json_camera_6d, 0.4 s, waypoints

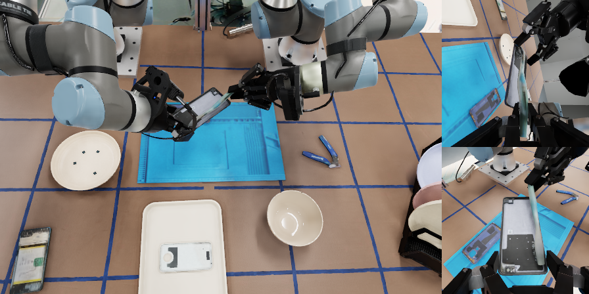R -94 -67 716, 43 0 90, 67 67 -32, 74. L 32 -142 738, -93 8 36, -32 -66 -68, 15. Camera 814, 7 -48 -88
{"right": {"position": [-0.094, -0.067, 0.716], "rotation": [0.607, -0.740, -0.289, 0.667, 0.672, -0.320], "gripper": 0.074}, "left": {"position": [0.032, -0.142, 0.738], "rotation": [-0.187, 0.744, -0.642, -0.318, -0.664, -0.677], "gripper": 0.015}}

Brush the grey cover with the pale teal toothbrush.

{"right": {"position": [-0.094, -0.067, 0.716], "rotation": [0.609, -0.737, -0.293, 0.666, 0.676, -0.315], "gripper": 0.033}, "left": {"position": [0.097, -0.191, 0.772], "rotation": [-0.186, 0.748, -0.637, -0.323, -0.659, -0.679], "gripper": 0.000}}
